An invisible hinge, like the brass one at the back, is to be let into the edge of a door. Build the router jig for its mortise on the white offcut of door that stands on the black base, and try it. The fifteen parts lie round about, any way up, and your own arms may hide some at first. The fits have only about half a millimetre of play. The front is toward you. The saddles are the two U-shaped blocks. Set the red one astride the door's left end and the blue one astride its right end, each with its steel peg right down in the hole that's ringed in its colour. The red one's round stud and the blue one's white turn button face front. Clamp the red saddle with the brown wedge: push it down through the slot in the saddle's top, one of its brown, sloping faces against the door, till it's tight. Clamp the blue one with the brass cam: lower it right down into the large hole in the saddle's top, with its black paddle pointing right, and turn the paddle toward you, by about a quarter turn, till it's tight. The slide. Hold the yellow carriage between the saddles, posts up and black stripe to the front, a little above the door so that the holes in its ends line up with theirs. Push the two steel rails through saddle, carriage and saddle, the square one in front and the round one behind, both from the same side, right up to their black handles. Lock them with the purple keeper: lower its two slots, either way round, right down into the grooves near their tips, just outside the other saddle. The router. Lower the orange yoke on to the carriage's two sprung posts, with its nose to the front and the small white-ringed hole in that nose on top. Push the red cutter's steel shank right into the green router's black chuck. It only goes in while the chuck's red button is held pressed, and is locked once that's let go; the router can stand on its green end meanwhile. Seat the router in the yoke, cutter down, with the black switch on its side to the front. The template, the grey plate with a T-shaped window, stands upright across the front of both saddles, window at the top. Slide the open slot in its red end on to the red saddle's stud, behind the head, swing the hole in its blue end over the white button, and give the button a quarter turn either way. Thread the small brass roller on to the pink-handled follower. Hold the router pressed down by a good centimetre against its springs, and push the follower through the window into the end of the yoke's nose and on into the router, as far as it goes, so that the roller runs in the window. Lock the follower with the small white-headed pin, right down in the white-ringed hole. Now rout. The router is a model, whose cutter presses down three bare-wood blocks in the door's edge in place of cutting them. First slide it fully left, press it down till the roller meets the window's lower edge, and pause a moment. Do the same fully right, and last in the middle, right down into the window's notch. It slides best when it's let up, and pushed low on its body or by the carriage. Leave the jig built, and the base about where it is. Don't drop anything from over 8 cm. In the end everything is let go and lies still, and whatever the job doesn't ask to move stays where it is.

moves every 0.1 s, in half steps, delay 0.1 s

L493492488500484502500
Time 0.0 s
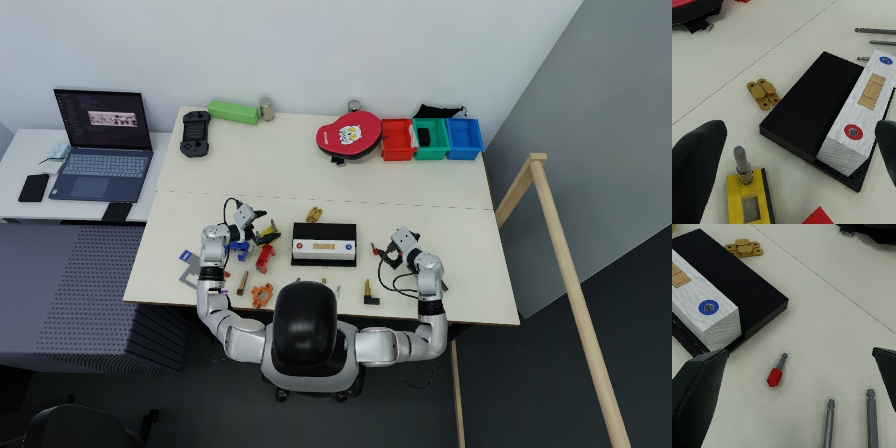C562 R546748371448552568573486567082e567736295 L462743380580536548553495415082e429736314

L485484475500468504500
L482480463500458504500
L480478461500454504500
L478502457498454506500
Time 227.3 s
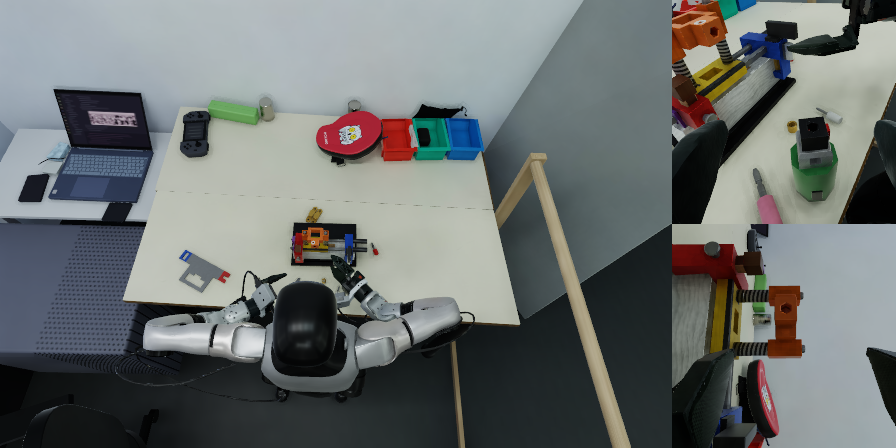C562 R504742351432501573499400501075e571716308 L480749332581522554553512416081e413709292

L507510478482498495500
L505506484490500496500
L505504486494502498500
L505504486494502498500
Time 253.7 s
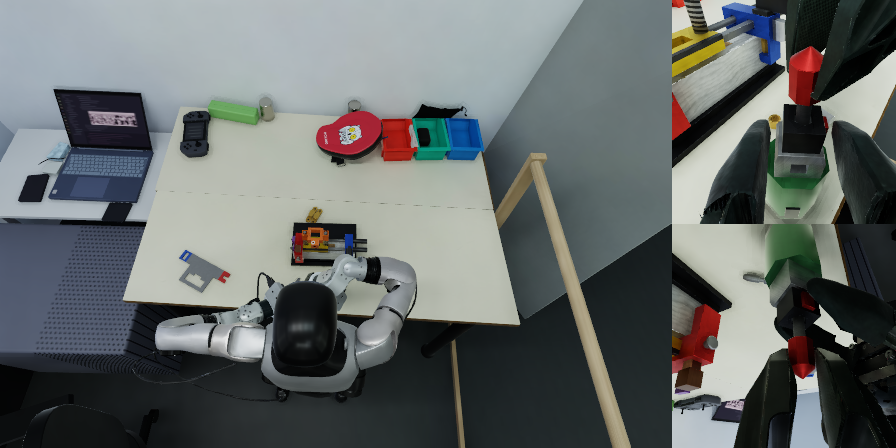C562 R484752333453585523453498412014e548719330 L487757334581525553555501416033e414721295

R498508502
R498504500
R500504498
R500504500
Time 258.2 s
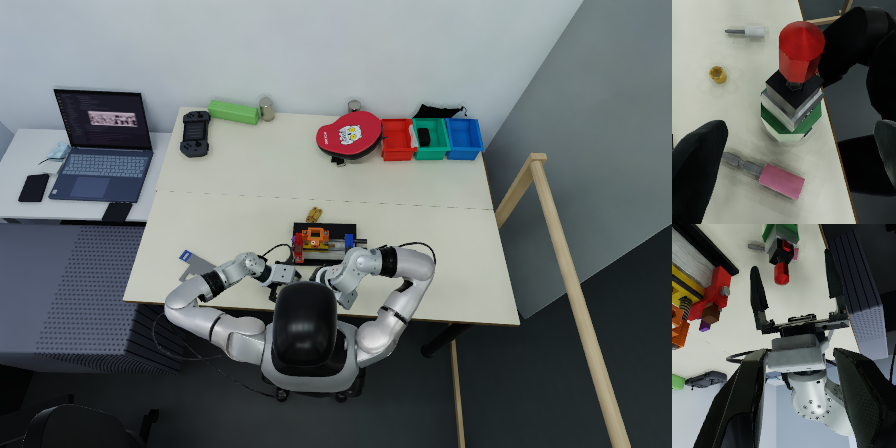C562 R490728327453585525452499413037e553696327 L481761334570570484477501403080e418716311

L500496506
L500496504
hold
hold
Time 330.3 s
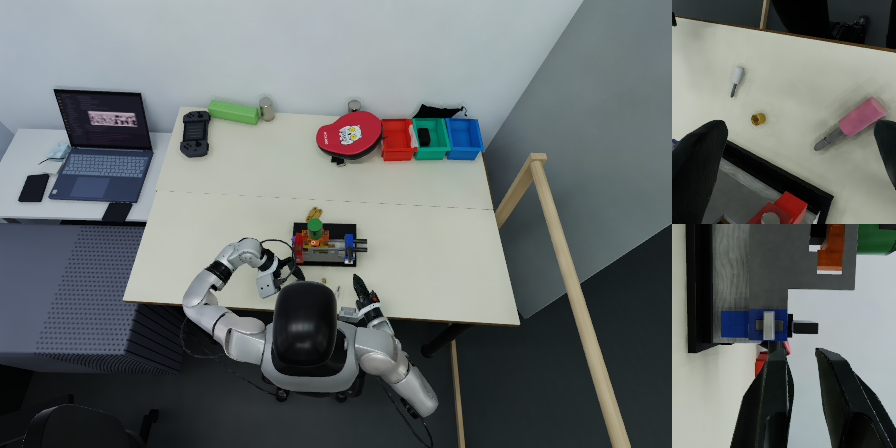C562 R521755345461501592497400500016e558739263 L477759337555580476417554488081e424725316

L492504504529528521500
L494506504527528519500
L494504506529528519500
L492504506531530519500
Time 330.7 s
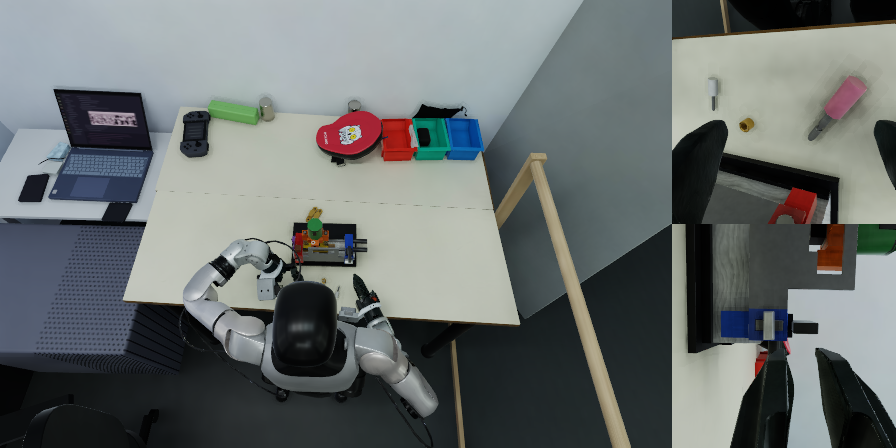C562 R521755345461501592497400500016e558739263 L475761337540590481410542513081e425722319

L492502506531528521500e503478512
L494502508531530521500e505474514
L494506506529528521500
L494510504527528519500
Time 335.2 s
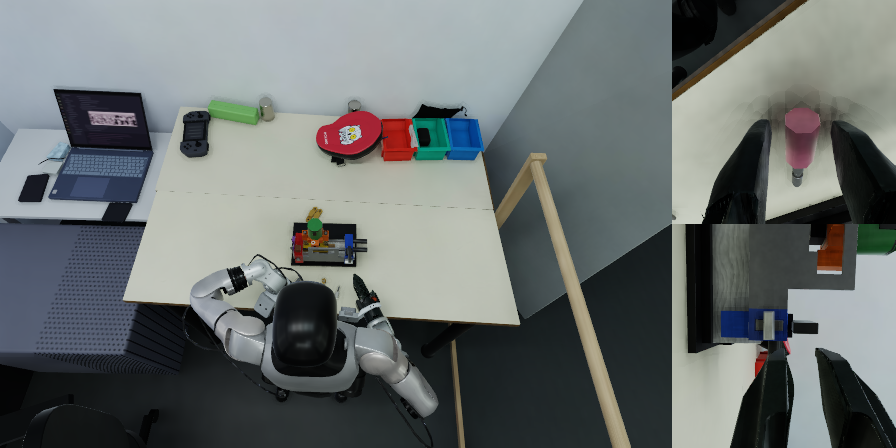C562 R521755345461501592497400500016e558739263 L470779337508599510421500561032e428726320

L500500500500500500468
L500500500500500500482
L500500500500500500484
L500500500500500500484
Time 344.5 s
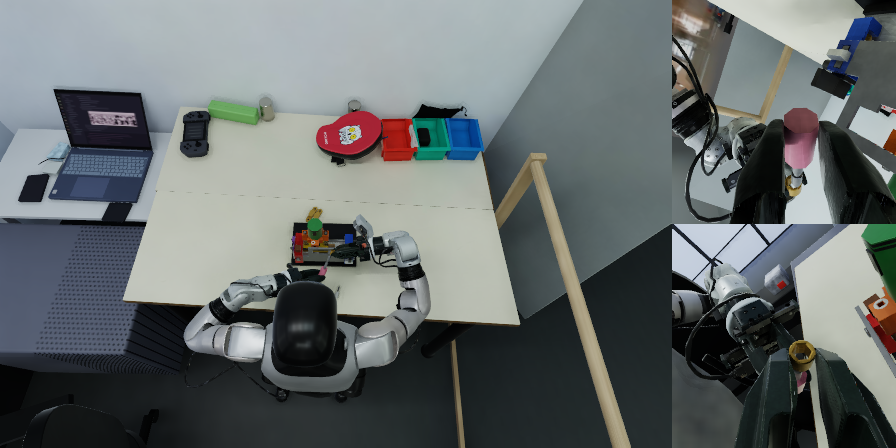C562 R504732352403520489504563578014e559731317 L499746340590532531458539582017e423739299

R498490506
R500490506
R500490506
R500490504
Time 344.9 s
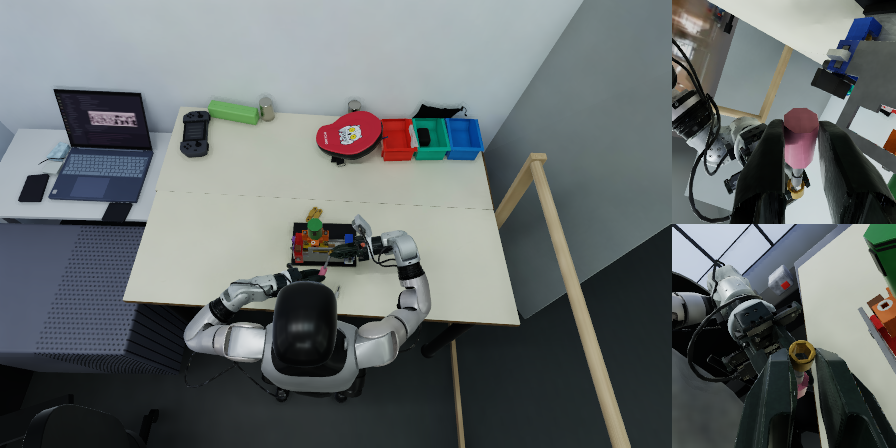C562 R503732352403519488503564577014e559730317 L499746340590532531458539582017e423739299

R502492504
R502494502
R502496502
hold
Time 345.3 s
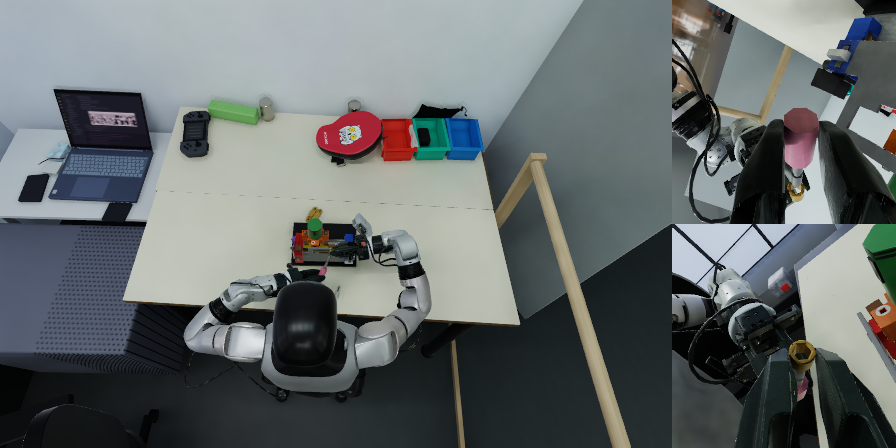C562 R503731352402518489503564577014e559730317 L499746340590532531458539582017e423739299

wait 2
R502500502502506506490
R502500502503510512490
R500500500502508510490
R498498500502504504490
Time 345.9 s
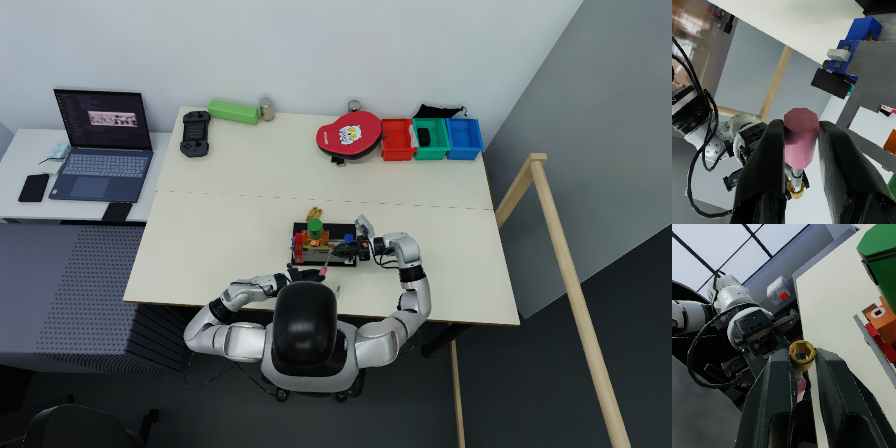C562 R504731353401514493503563577014e559731316 L499746340590532531458539582017e423739299

hold
hold
R498502496
R498504496
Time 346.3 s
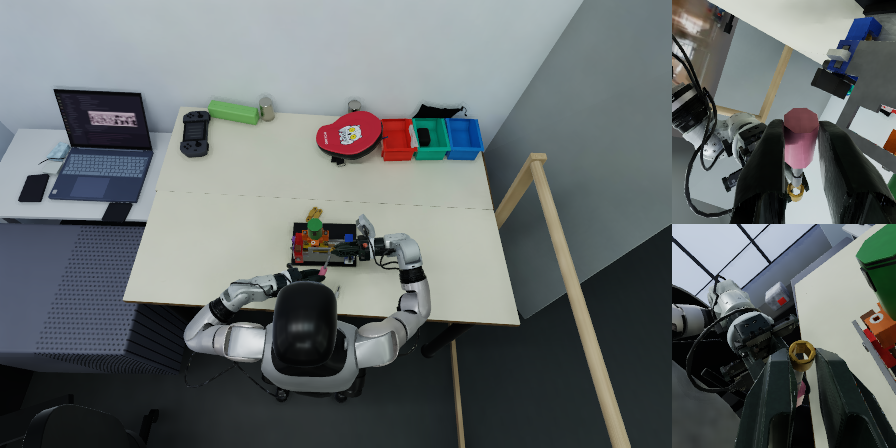C562 R504730353401513494504562578014e559732315 L499746340590532531458539582017e423739299

R498504498
hold
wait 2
R498504498
R498508496
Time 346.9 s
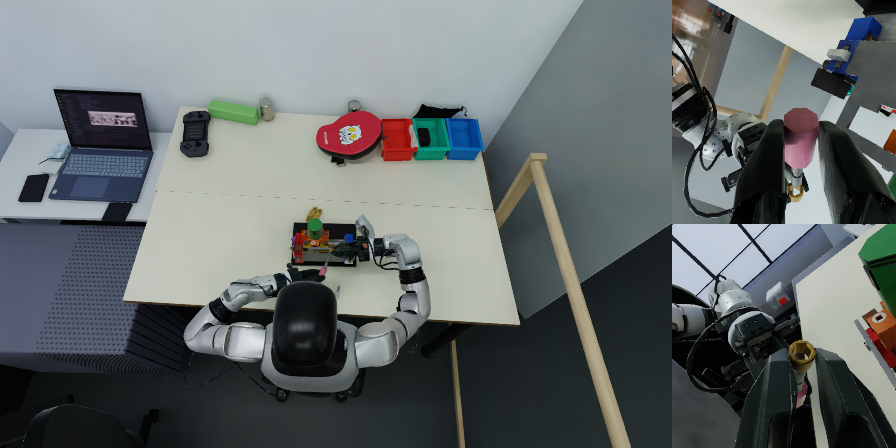C562 R503730353401513494503562578014e559732315 L499746340590532531458539582017e423739299

R498508496
R498504496
hold
hold
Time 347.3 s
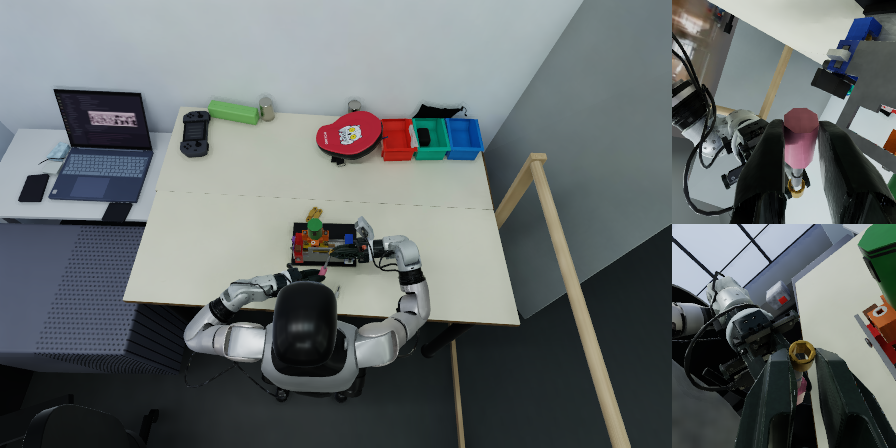C562 R503732352401514494504563578014e559733315 L499746340590532531458539582017e423739299

hold
hold
R500500500504500502490
R498500500
R498500498
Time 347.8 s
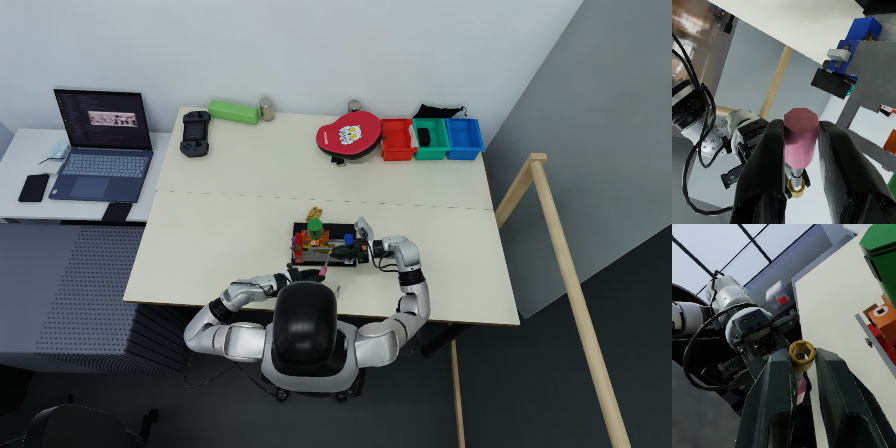C562 R503732352401513494504563578014e559733314 L499746340590532531458539582017e423739299

R498502498
R500504498
R500506498
R498506498
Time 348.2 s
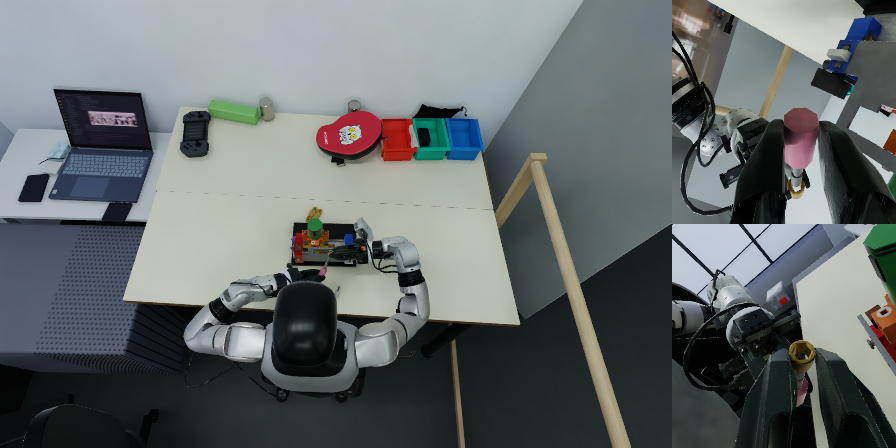C562 R502732352401513494503562579014e559734314 L499746340590532531458539582016e423739299

R498504498
R498508496
R496512492
R496510492
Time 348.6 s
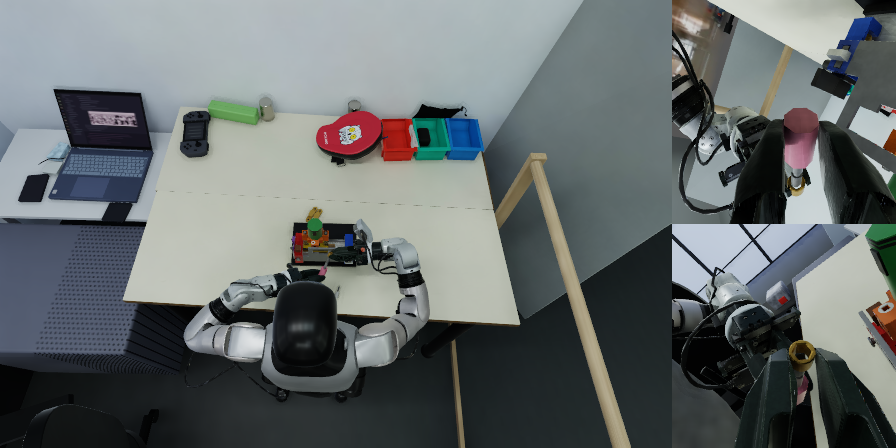C562 R502733351401513494503562579014e559735313 L499746340590532531458539582016e423739299

R496510494
R496510492
R496512492
R496512492
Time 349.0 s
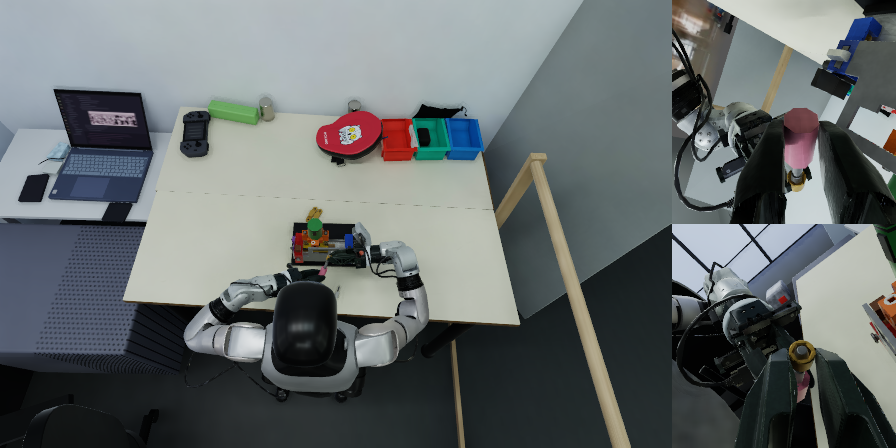C562 R501735349401513494503562579014e558736312 L499746340590532531458539582016e423739299

R496512492
R496512492
R496512492
R494514492
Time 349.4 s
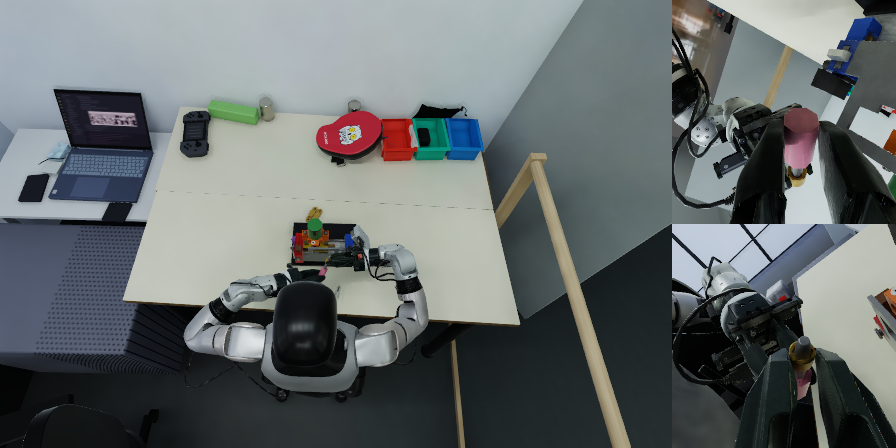C562 R500736348401513494503562579014e558738310 L499746340590532531458540582016e423739299

R496512492
R496514492
R494514492
R494514492
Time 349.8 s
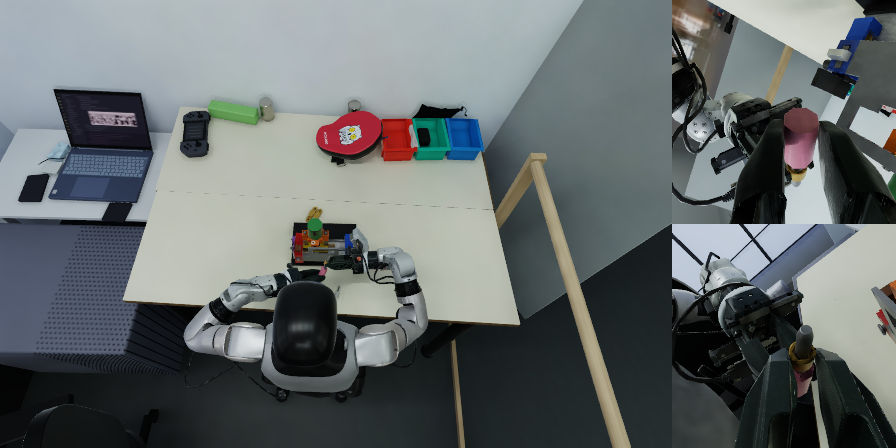C562 R500738347401512494503562579014e558739309 L499746340590532531458540582016e423739299

R496512494
R498508496
R498506496
R498506498
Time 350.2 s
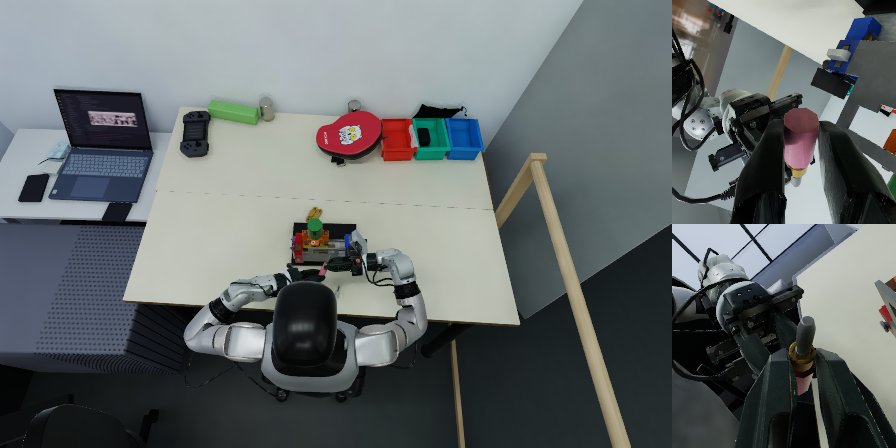C562 R499739346401512494503561579014e558740308 L499746340590532531458539582016e423739299

R498506498
R500504498
hold
hold
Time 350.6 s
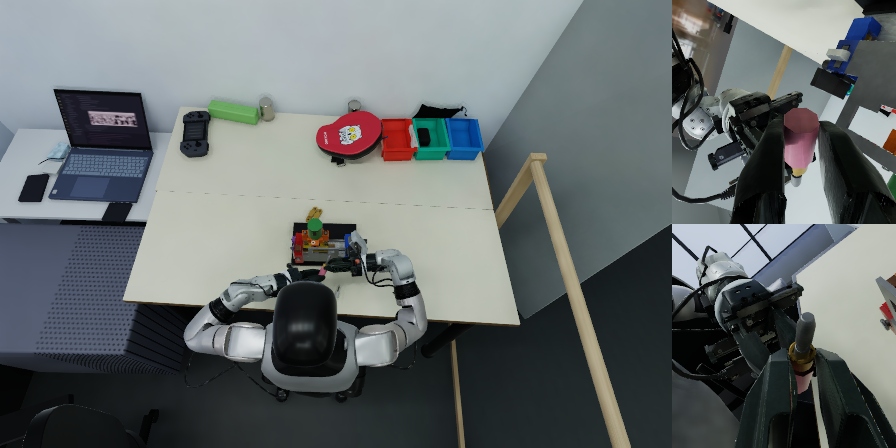C562 R499740346401513494503562579014e558740308 L499746340590532531458539582016e423739299

R500500500500500500514
R500500500502500502509
R500500500502500502506
hold
hold
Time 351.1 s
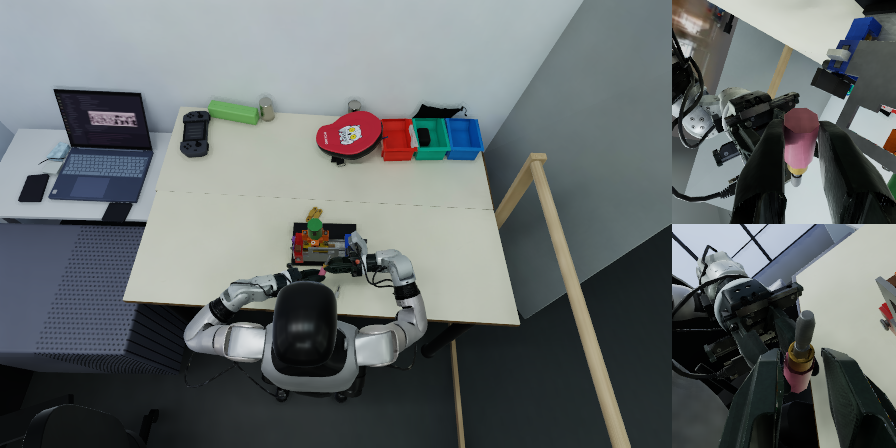C562 R499740346401512494503561579023e558740308 L499746340590532531458539582016e423739299

hold
R518496501 L500500498490498494490
R532496503 L498502496480496491490
R538496504 L498502496476494491490
R532494507504502498500 L498500498480494493490
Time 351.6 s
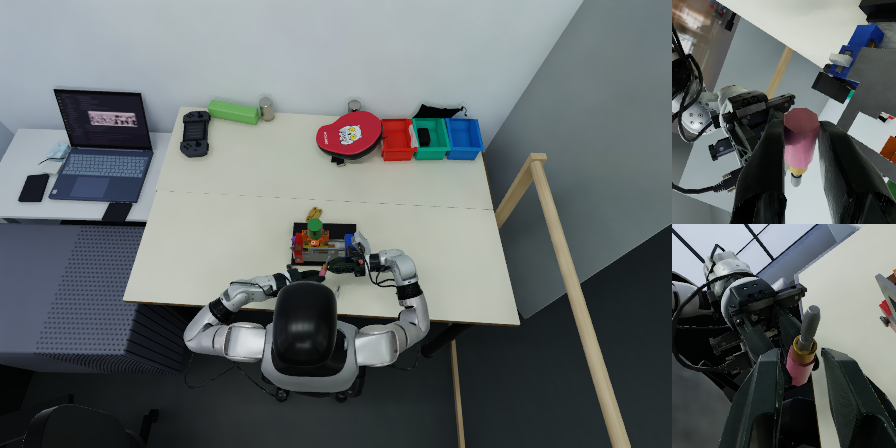C562 R502739346401512493502561579023e559739307 L499746340590532530458546578016e423739299

R528492507506500496500 L498502498482496493490
R524494507508500496500 L498502498486496495490
R520494507508500496500 L498502498488496495490
R518494507506500496500 L498500496488498495490
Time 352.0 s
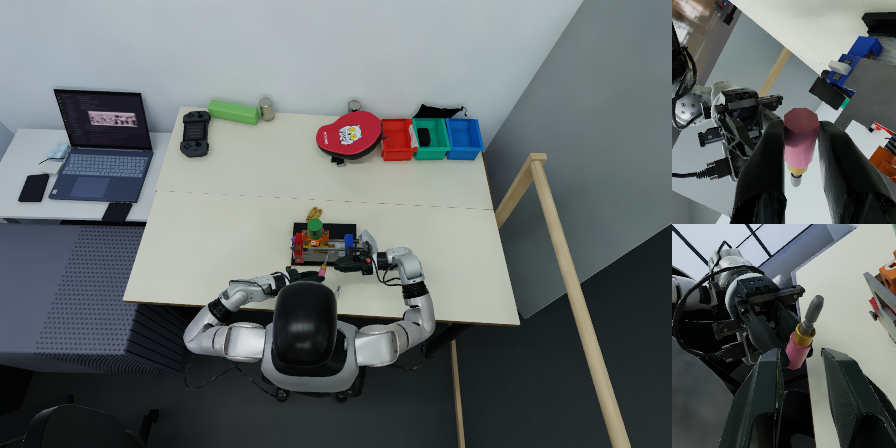C562 R506738346401514493503558581023e562736307 L499747339590531529458555572016e423739298

R518494507506500496500 L498500498488498495490
R520494507506500496500 L498500498490498496490
R514498505506500498500 L498502498492498498490
R508498504
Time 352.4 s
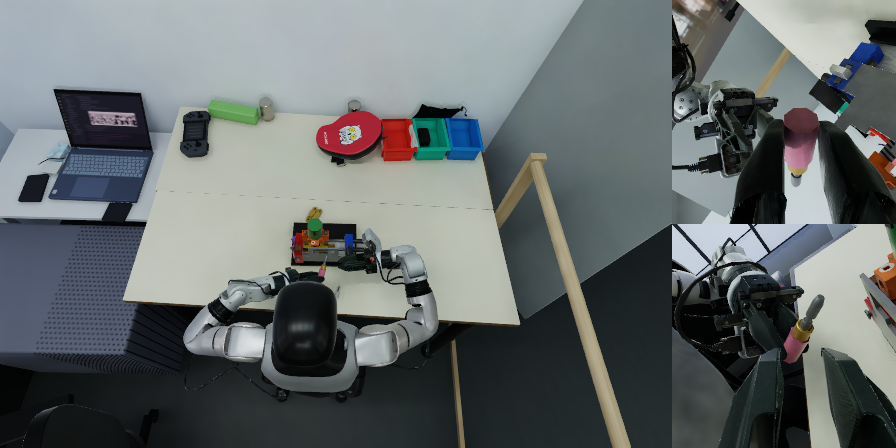C562 R509737347402516492502556583023e563735307 L499747339591531528459560568016e423739298

R504498504e510488498
R504500504e510488498
R502496504
R500494502
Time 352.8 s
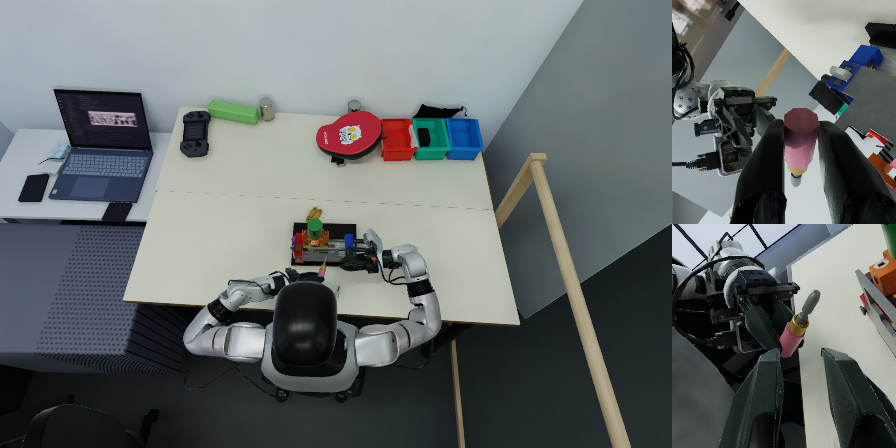C562 R510738347402517492503555584023e564733307 L499747338591531528458561568016e423739298

R502496502
R502496502
hold
hold
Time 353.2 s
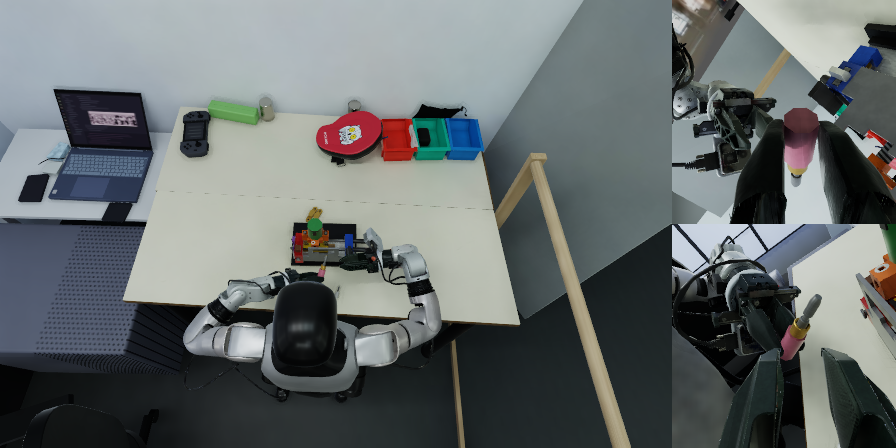C562 R510737347402517493503555584023e564733307 L499747338591531528458561567016e423739298

R503482514514498491540 L498502496486496495490
R503466528527494485540 L496504492471494489490
R492460542535492478530 L494504490463492486490
R482466551535492476511 L494502490461490484490
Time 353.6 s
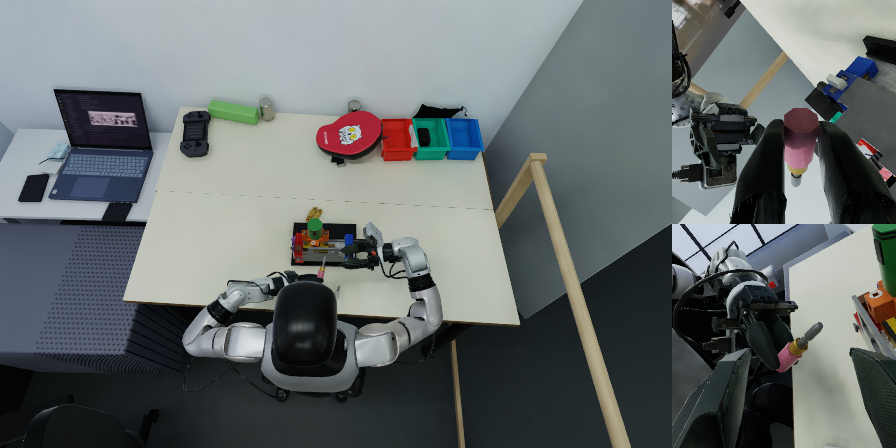C562 R510733349402520492503548588056e565730309 L498748337591531527459567562016e423739297

R469478559535492476500 L496502492461490484490
R461492564533494477500 L496500494461492484490
R459512566533494477500 L496500498461492484490
R465522560529496477500e468472539 L498502498463492486490
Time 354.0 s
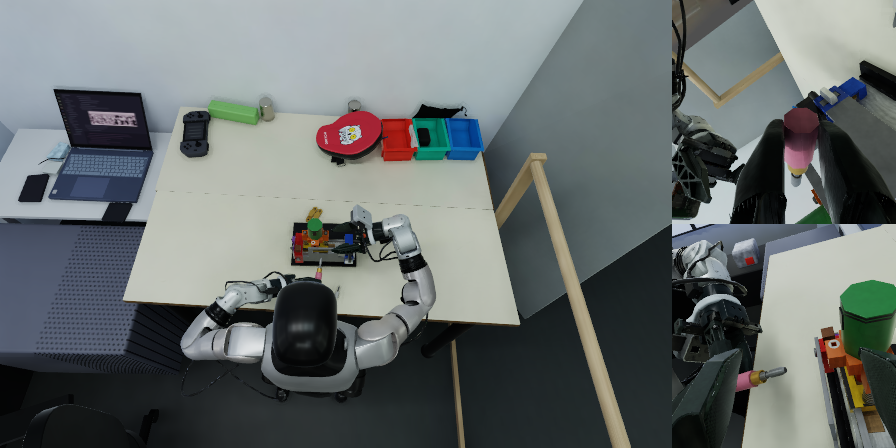C562 R504726359406533493502526597066e560723320 L497748336592529526462583542016e422739294

R476524547523496481500e477476527 L500502498471494489490
R484526539521498483500 L500502500476496491490
R485526533519498487500 L500502502478496491490
R487522531517498487500 L500500502480496491490
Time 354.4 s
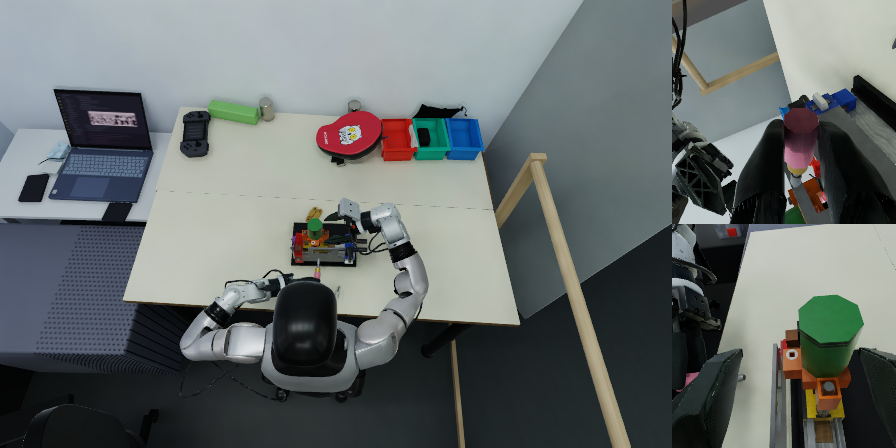C562 R498729368410544496500509600066e554719326 L496749336593527525467592523016e422739294

R489516527516498489500 L502500502484498493490
R491514522514498489500 L502500502488498495490
R495510512508498494500 L502500506488498495490
R498504506506498496500 L502498510486498495490
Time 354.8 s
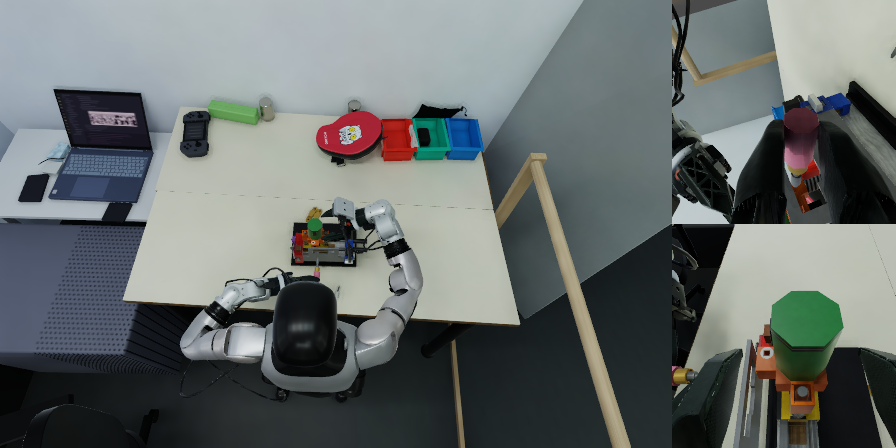C562 R497732372413549499499502600066e552719328 L496749337593526524470594514016e422739295

Re504488502 L503498514486498493490
Re504486502 L503498514484498493490
L502500510490500494490
R496498500 L504498502494500496490
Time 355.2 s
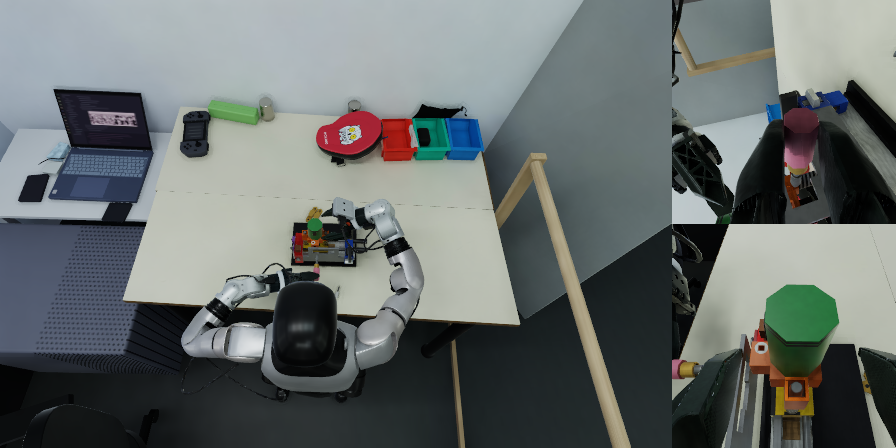C562 R497732372414550499499500600066e552718328 L496749339594526524472596506016e423739296

L504498498
L506498496
L504498496
L504498496
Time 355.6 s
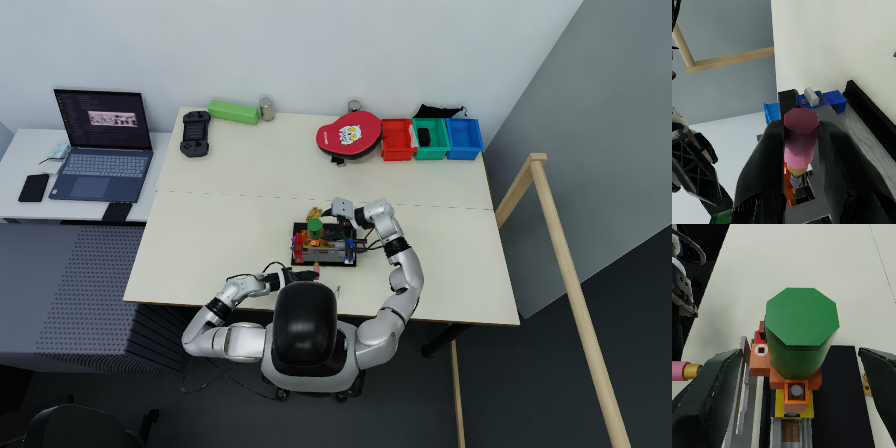C562 R496732372414550499498499600066e552717328 L496749340594525524473596504017e423739297

L504498498
hold
hold
hold
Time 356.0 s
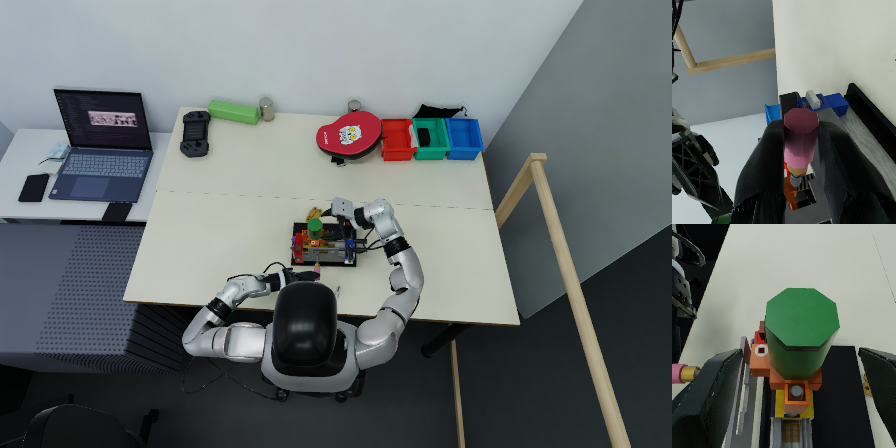C562 R496732372414550499498499600066e552717328 L497749340594525523473596504017e423739297

hold
R490512500500502500488
R480522501500502500488
R476528499498500500493
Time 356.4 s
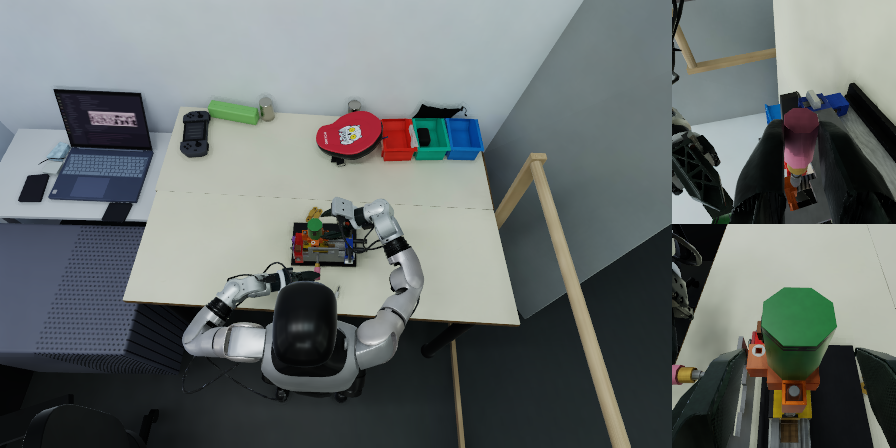C562 R496733373414550500499499600058e552717328 L497749340594525524474596504017e423739297

R478528497
R484524499
R490520500
R492518500
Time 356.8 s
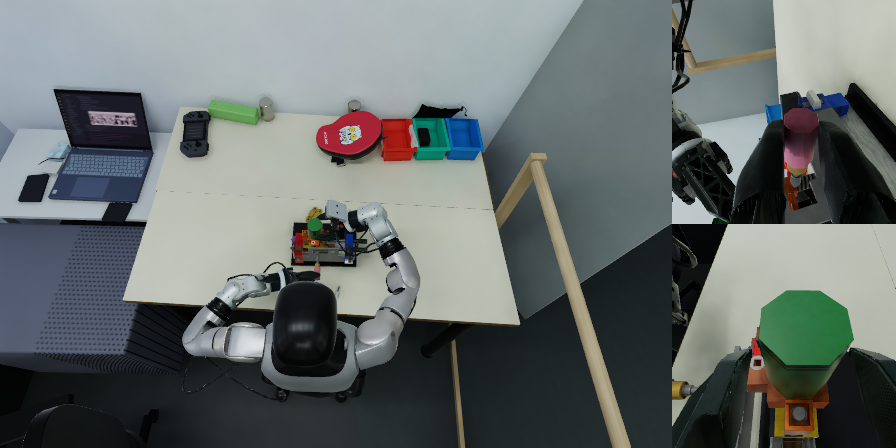C562 R492736373413549499499500600055e550719329 L497749340594525523474596504017e423739297

R492520500
R490520500
R488520501
R492518500
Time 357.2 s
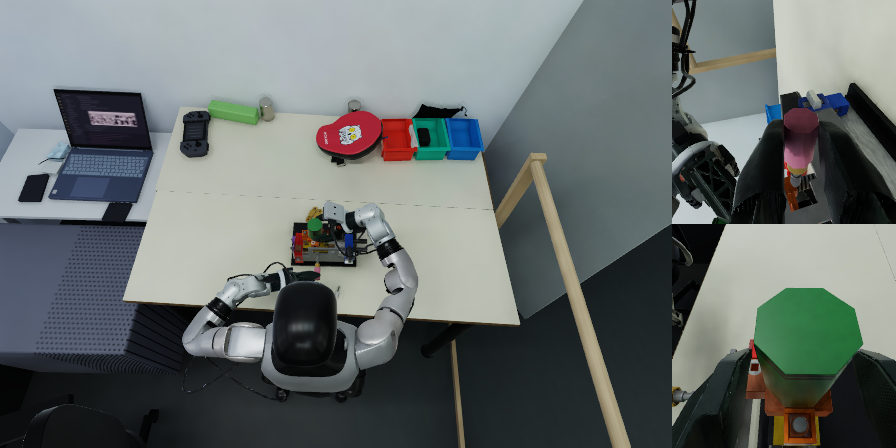C562 R490738373413549499499500600055e549721329 L497749340594525523474596504017e423739297

R496514498
R500510498
R500508498
R498506498
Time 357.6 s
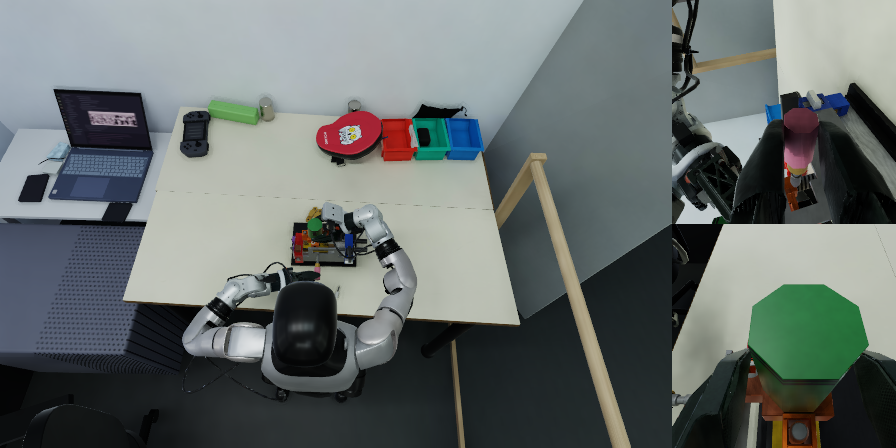C562 R490739373413549499499500600055e548721329 L497749340594525523474596504017e423739297

R498506498
R500506498
R500504498
hold
hold
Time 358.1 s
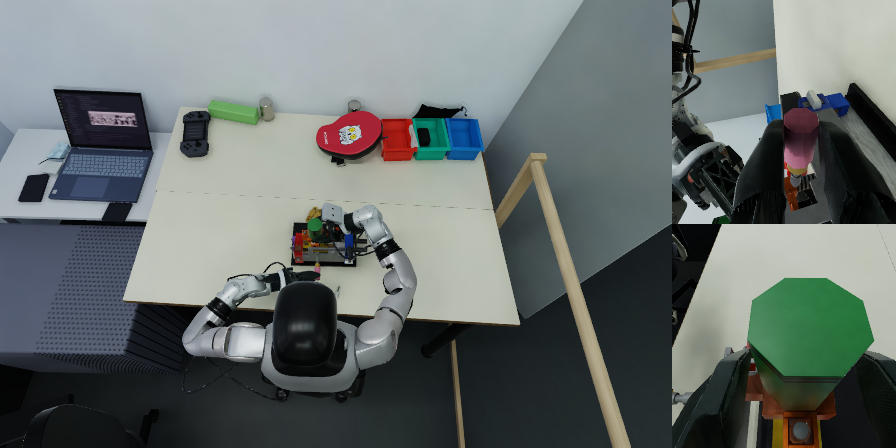C562 R490740373413550499499500600055e548721329 L497749340594525523474596504017e423739297

hold
R500500500500500498460
R500500500500500500460
R500500500500500500460
R500500502500502500460
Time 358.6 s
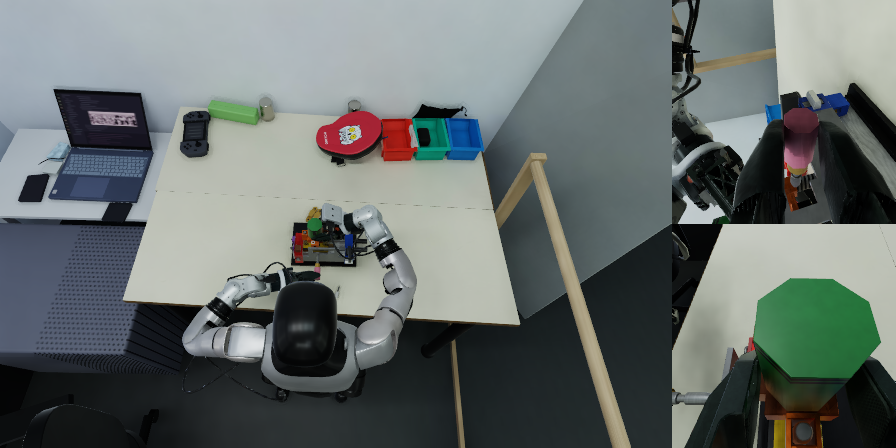C562 R490740372414550499499500600041e548721329 L497749340594525523474596504017e423739297

R500500502500502500460
hold
hold
hold
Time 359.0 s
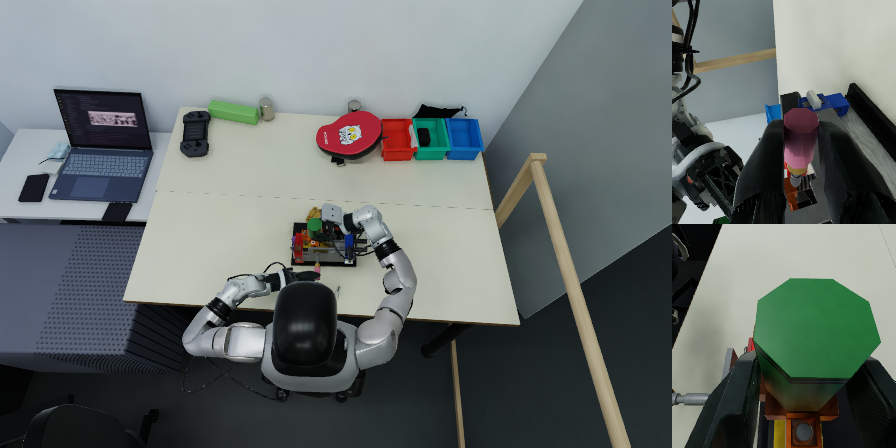C562 R490740372414550499499500600041e548721329 L497749340594525523474596504017e423739297

hold
R502500500500500498490
R504500502
R512500501
R518500501
R518500501
R512506501
R508512502
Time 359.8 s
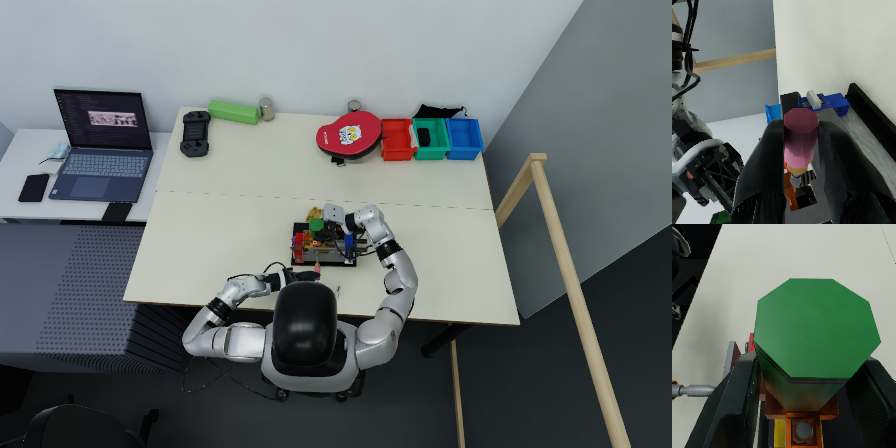C562 R491740372414551499499500600041e549721329 L497749340594525523474596504017e423739297

R506518502502502500490
R504522502500502500490
R504518502
R504512502
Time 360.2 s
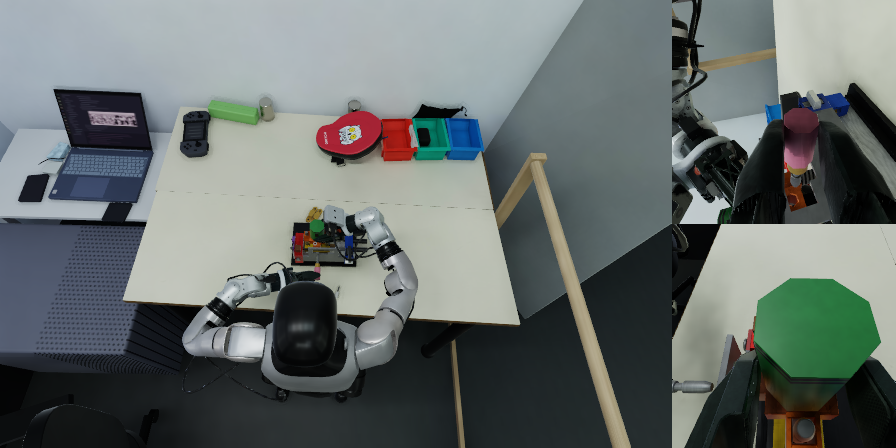C562 R491742372413550499499499600041e549722328 L497749340594525523474596504017e423739297

R504508502
R504508502
R504508502
R504506502
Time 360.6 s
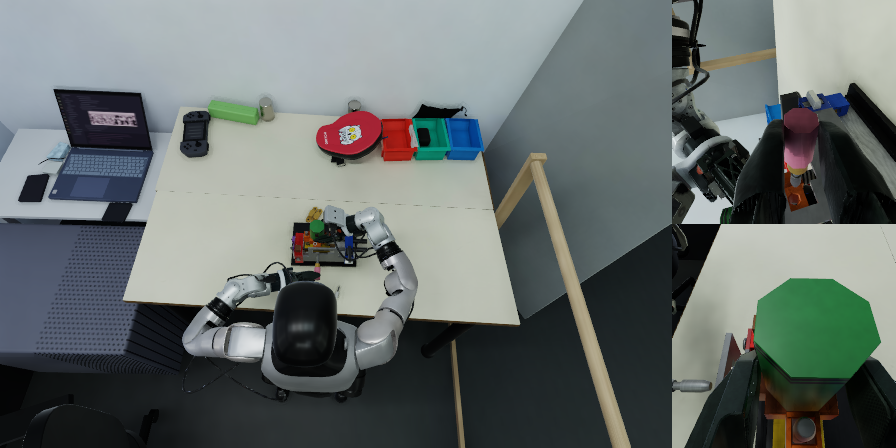C562 R491742372413550499499499600041e549723328 L497749340594525523474596504017e423739297

R504506502
R504506502
R504504502
R502504502
R502502502
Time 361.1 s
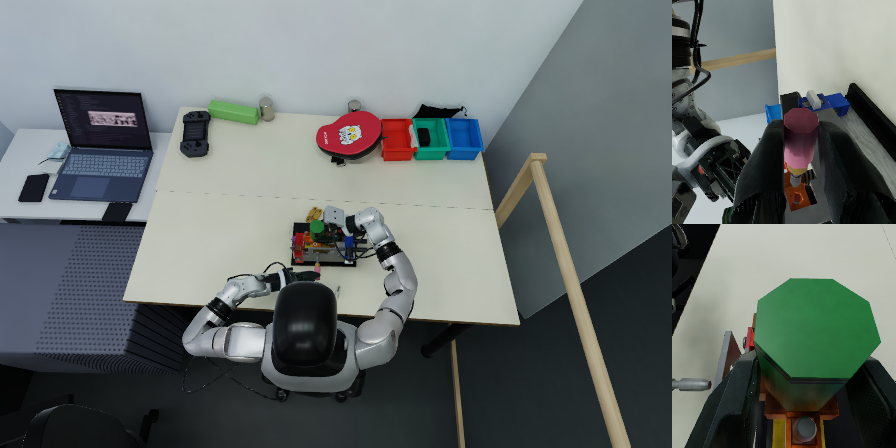C562 R491743372413550499498499600041e549723328 L497749340594525523474596504017e423739297

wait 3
L496498500498500500490
L490498502496500500490
L492498502
L494498504
L496498502
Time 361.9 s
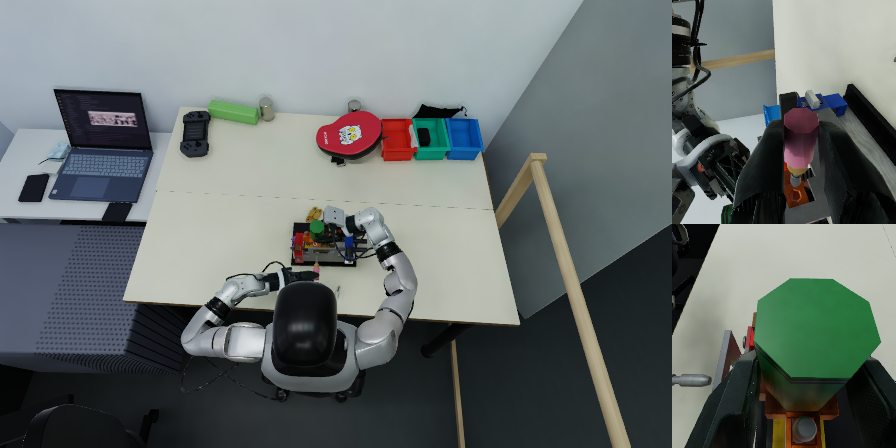C562 R491743372413550499498499600041e549723328 L496748339594525523474596502017e422739297

L496500502
L496500502
hold
hold
hold
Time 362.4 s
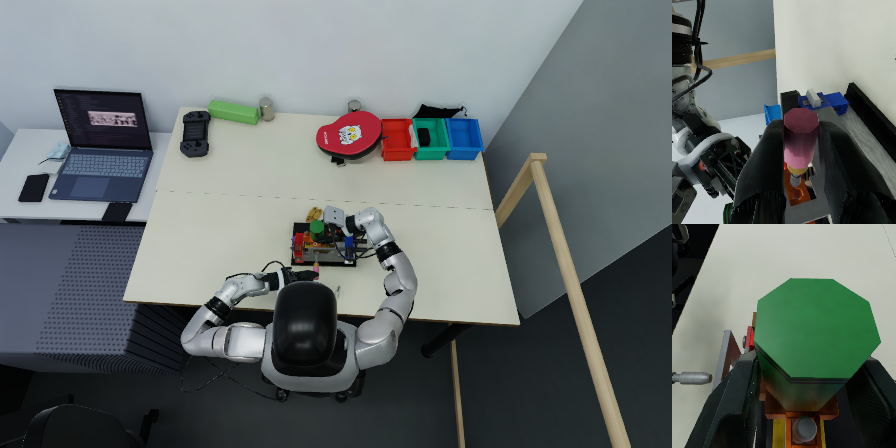C562 R491743372414550499498499600041e549723328 L496748340594525523474596502017e422738297

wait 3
L500500502
L502500504
L502500510
L503500514
L503502514
